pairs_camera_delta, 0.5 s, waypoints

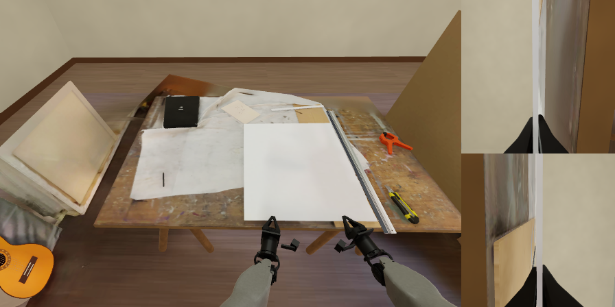R 454 258 901, -30 -64 70, -3 -73 -68, 4. L 170 263 909, 26 -66 70, 3 73 68, 4. Base. Camera 850, -1 -71 -70

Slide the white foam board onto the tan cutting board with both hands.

R: position x=+8 y=-3 z=+3 rotation rx=+0.0 ry=-0.7 rz=+0.0 grip=-4 | L: position x=+8 y=-2 z=+1 rotation rx=-0.2 ry=-0.6 rz=+0.2 grip=-4
